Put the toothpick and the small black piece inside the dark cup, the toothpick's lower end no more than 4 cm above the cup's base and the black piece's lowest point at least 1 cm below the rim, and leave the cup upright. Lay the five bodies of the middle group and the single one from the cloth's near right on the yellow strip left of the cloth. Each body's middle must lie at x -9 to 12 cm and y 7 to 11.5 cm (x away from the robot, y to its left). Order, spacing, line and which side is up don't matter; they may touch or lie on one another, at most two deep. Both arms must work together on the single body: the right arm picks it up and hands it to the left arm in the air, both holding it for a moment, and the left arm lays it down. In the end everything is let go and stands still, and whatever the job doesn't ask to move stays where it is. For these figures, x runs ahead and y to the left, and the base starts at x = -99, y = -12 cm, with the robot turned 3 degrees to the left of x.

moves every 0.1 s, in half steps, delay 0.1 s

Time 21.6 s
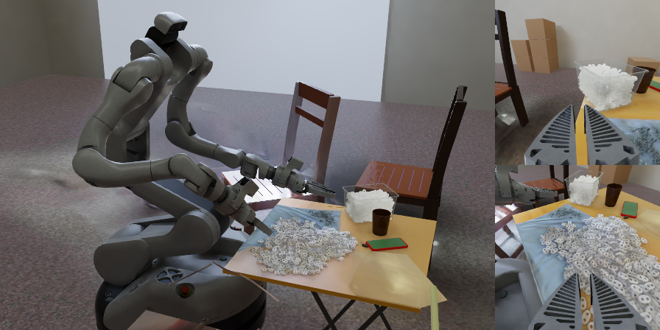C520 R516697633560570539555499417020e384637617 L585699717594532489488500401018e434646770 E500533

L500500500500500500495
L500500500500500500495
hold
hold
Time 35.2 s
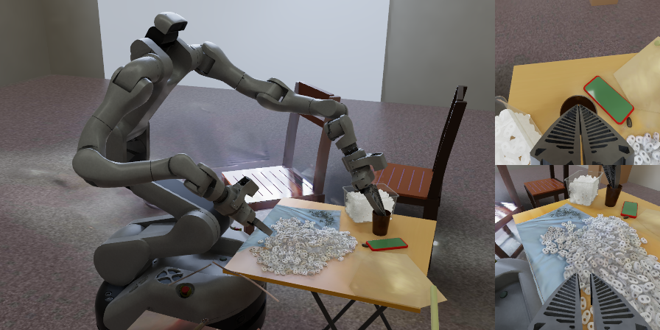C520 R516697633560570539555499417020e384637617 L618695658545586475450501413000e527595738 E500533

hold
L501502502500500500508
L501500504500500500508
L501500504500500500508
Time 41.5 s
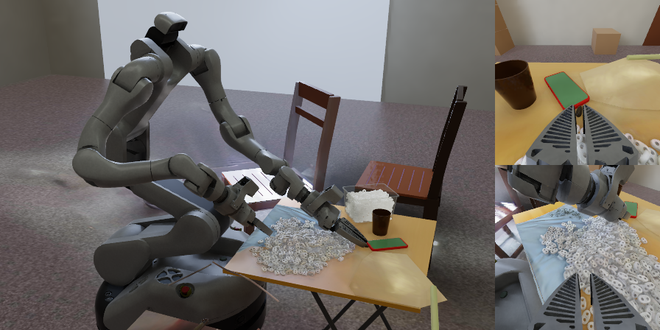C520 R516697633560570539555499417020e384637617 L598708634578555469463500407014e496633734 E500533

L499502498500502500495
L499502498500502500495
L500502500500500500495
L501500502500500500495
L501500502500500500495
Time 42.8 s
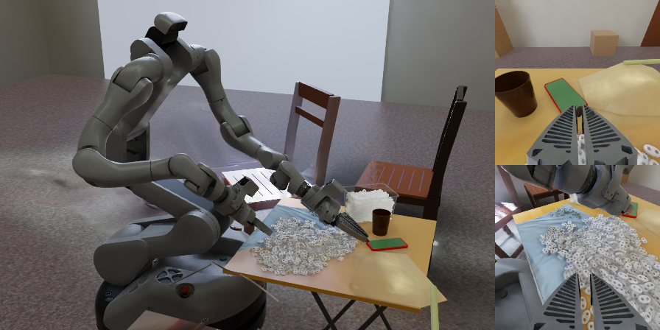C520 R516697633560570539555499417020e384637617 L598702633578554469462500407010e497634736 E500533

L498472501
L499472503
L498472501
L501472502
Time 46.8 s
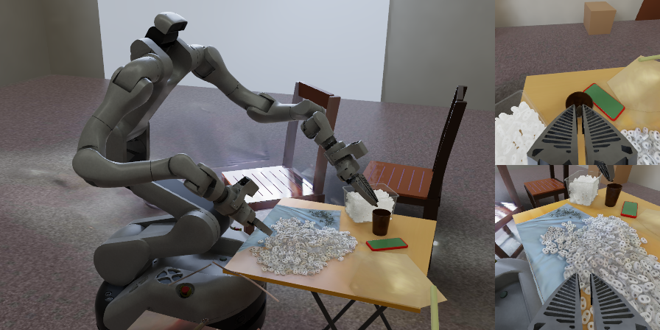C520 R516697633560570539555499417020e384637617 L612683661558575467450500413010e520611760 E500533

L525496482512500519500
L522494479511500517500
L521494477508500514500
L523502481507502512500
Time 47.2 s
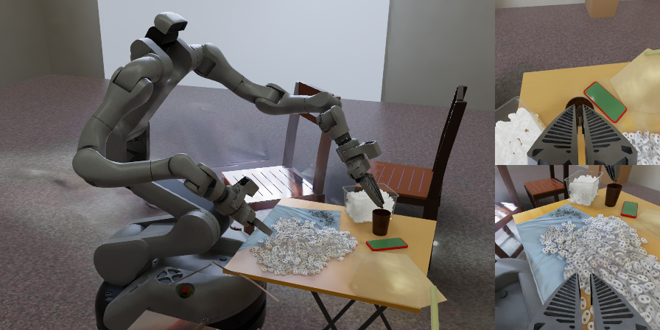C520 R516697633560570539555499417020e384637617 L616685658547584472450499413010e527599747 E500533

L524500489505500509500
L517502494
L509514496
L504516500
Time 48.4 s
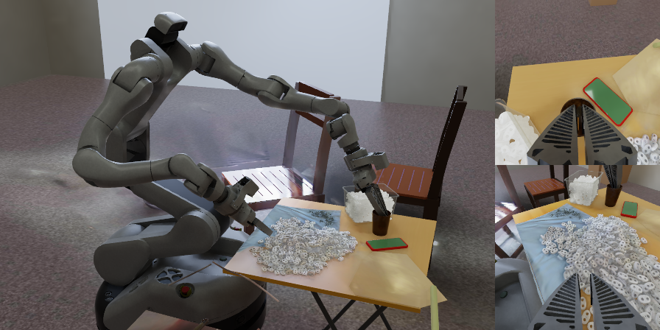C520 R516697633560570539555499417020e384637617 L618694657544586474450499413010e528591736 E500533

L503508501
L503502501
L503498501501500497514
L503500501501500497506
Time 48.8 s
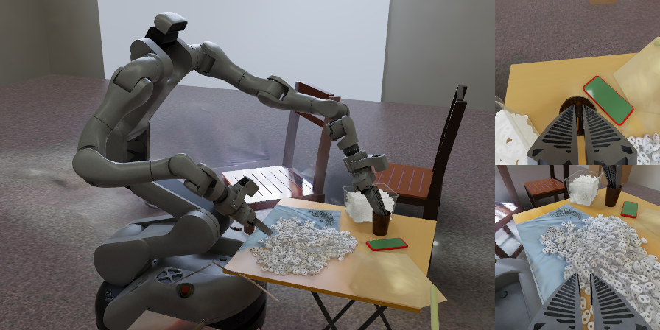C520 R516697633560570539555499417020e384637617 L618695656544586474450499413014e528592736 E500533

L501502504
L504502505
L501502504
hold
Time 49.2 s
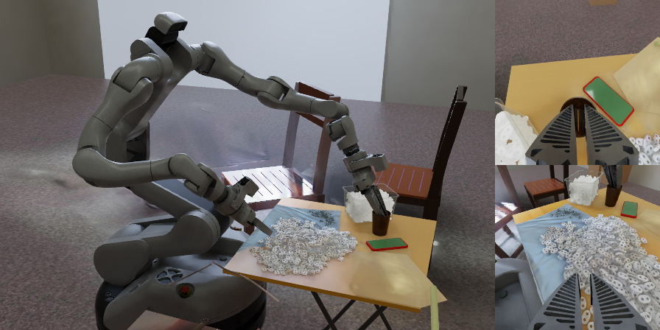C520 R516697633560570539555499417020e384637617 L618695657544586474450500413016e528592736 E500533

hold
hold
hold
L500492500
L500484500
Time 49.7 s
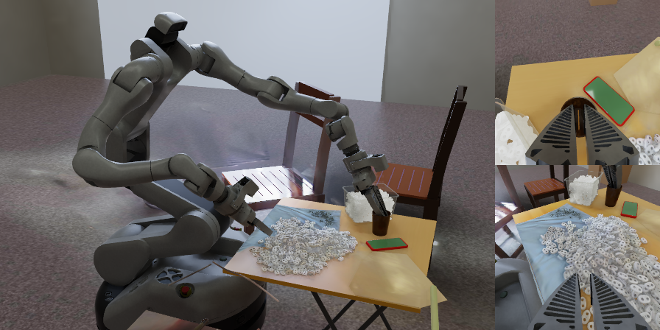C520 R516697633560570539555499417020e384637617 L619694657545586475450500413016e528592736 E500533

L497476499
L497472497
L497474497
L497472499
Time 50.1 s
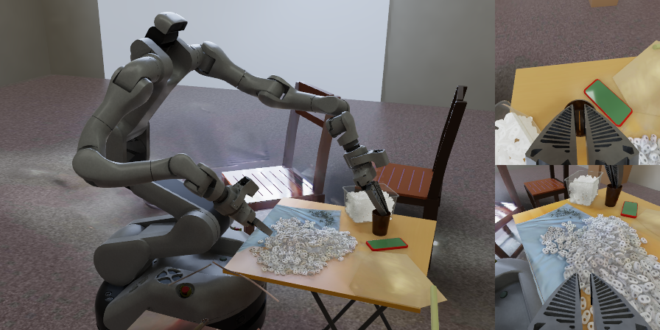C520 R516697633560570539555499417020e384637617 L619690657545586475450500413016e528592738 E500533

L497470499
L497470497
L492472497492502490500
L488474496486504480500e484572589
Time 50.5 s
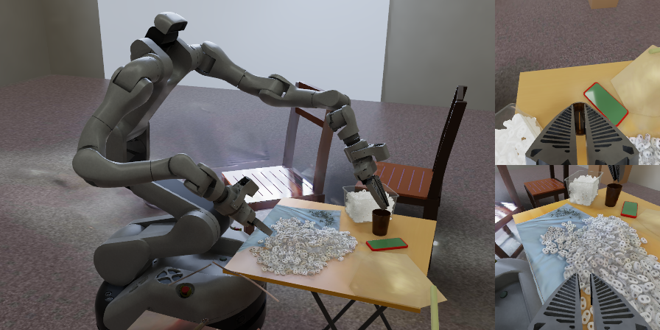C520 R516697633560570539555499417020e384637617 L619682656547584473450500413016e528594743 E500533

L476492505484504476504e473582598
L475494507486504475500
L472494504484504476500
L474494504484504476500
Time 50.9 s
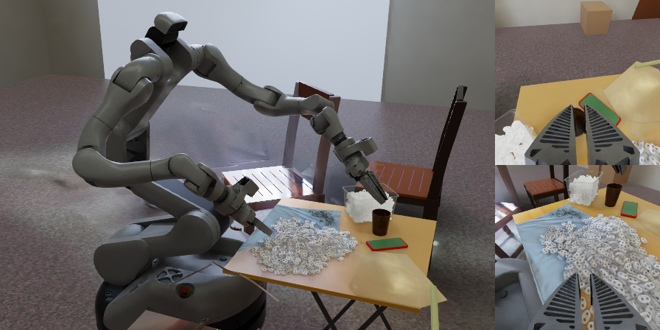C520 R516697633560570539555499417020e384637617 L616678655560570462447500415018e523607759 E500533

L474496504484504476500
L470496501484504476500
L477504500491502486500
L485510501
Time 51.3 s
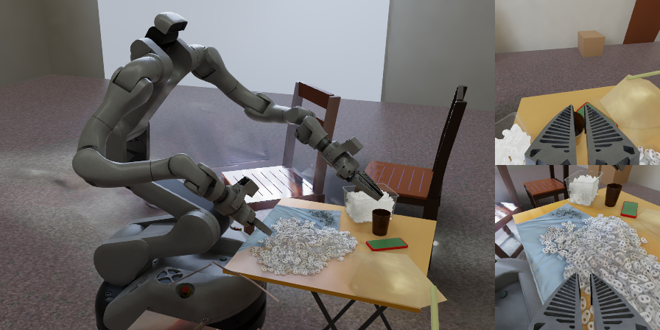C520 R516697633560570539555499417020e384637617 L612676656569556455446500416018e516615769 E500533

L497504499
hold
hold
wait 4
L496502500e499502503
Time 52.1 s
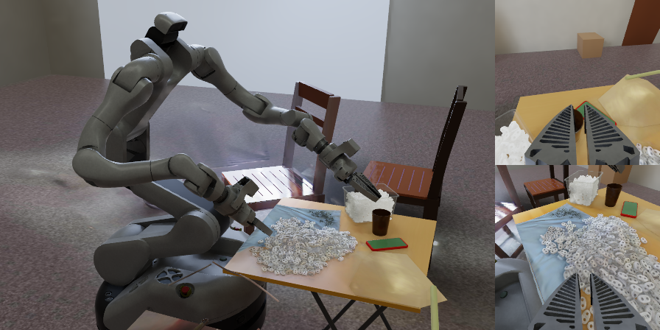C520 R516697633560570539555499417020e384637617 L611677655569556455446500416018e514617771 E500533

L487508501498506501500e492508512
L473516502498514501500e479516525
L458530507498518501500e467524536
L438544513498522501500e455528545
L422550521499526503500e446530555
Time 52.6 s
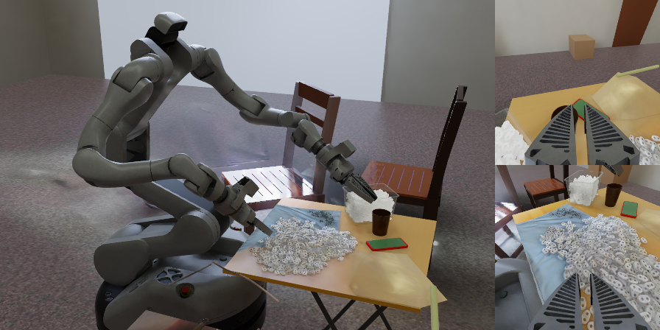C520 R516697633560570539555499417020e384637617 L605679655564554445436498423018e509620777 E500533

L409556530503530503500e439526559
L395564540506532504500e436522563
L384568548508532505500e432516564
L378570557510532505500e432510562
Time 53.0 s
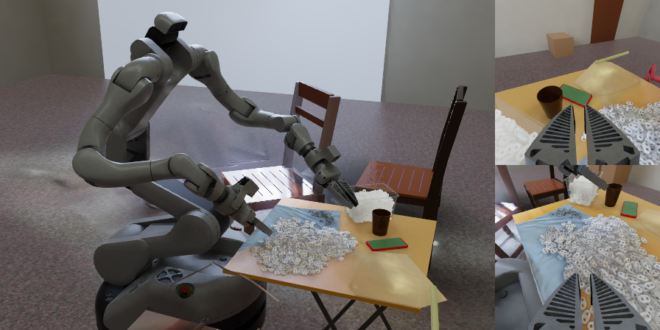C520 R516697633560570539555499417020e384637617 L587687661550555433420499439019e498624788 E500533

L373570561513532506500e435504559
L377564564515530507500e441498554
L389556561516528509500e449494545
L403548556514524508500e458492537
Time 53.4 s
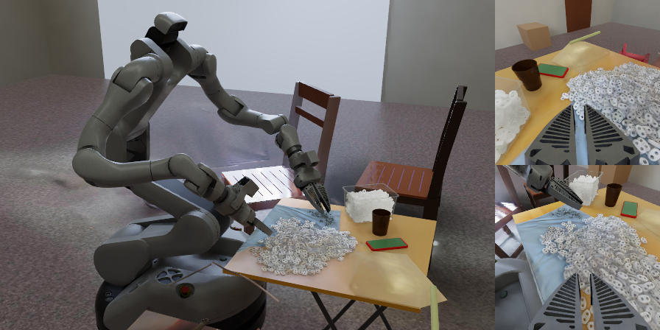C520 R516697633560570539555499417020e384637617 L564698673533563430409501458019e487624799 E500533

L425536545511516507500e468492529
L451524529506510504500e481494518
L479512512e492498507
L495504504
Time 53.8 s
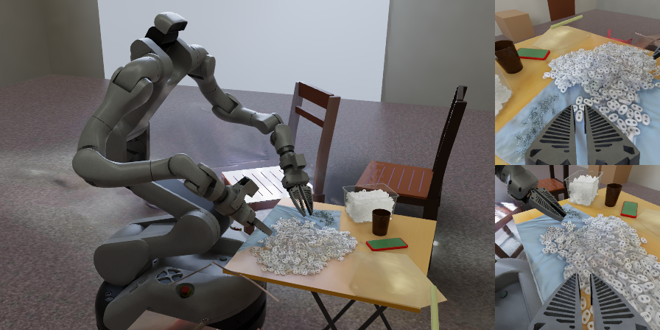C520 R516697633560570539555499417020e384637617 L554703679525567430406500466019e482623803 E500533

hold
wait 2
L503504501
L503510501503498501500
L502514499
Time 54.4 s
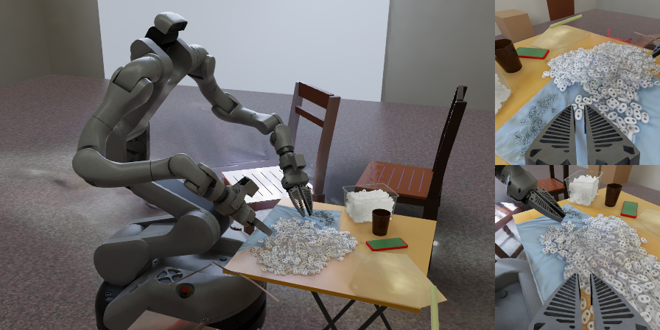C520 R516697633560570539555499417020e384637617 L554704679525567430406500466019e482623803 E500533

L503514497
L506512498
L505510496
L505508496
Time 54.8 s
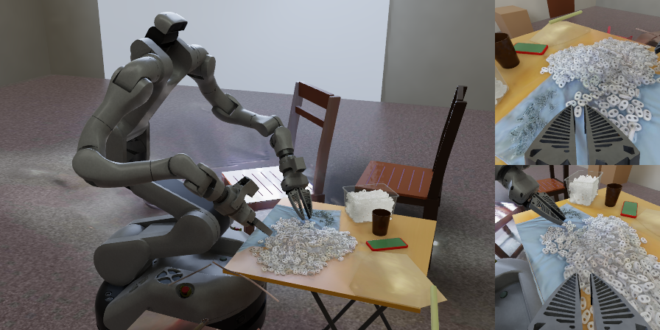C520 R516697633560570539555499417020e384637617 L554707679525568431406500466019e482624802 E500533

L503504497
L505502496
L504502494
L506500493
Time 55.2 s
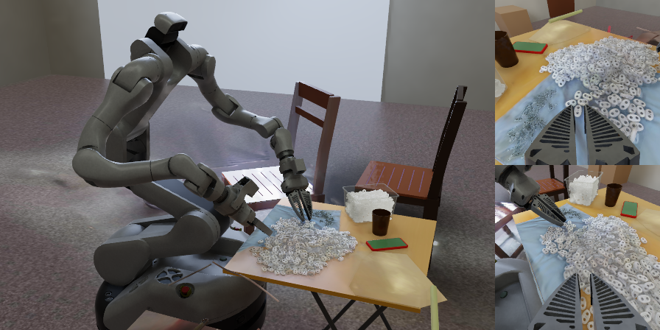C520 R516697633560570539555499417020e384637617 L554708678525568431406500466019e482624801 E500533

L506498493
L505500496
L504504499
L504504500
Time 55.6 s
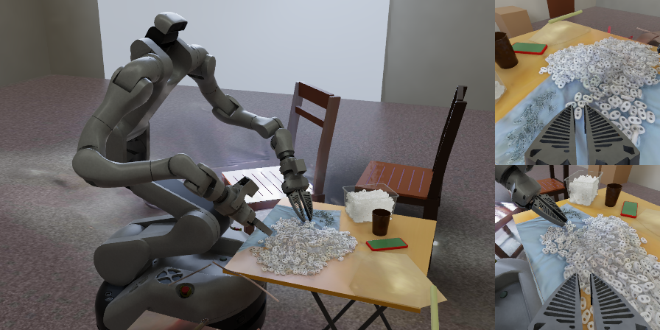C520 R516697633560570539555499417020e384637617 L554708678525568431406500466019e483625801 E500533

L504502499
L502500499499500498495
L501500497500500500495
L500502500500500500495
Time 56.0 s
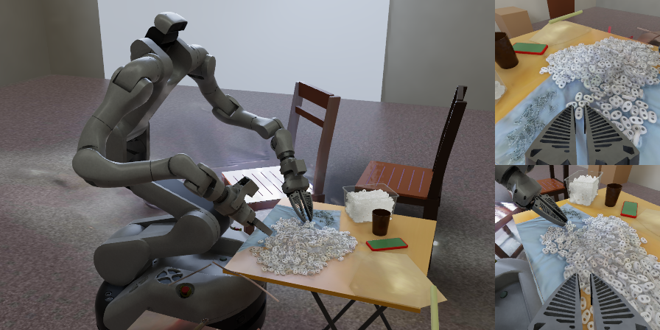C520 R516697633560570539555499417020e384637617 L554708677525568431406500466014e483625801 E500533

L500502500500498500495
L500500500500498500495
L500500500500500500495
L500500500500500500495
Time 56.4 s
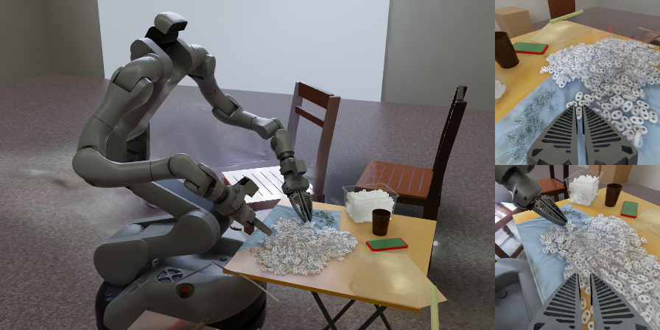C520 R516697633560570539555499417020e384637617 L555708677526568431406501465011e482625801 E500533

L500500500500500500495
L500494500500500500508
L500488500
L500478500
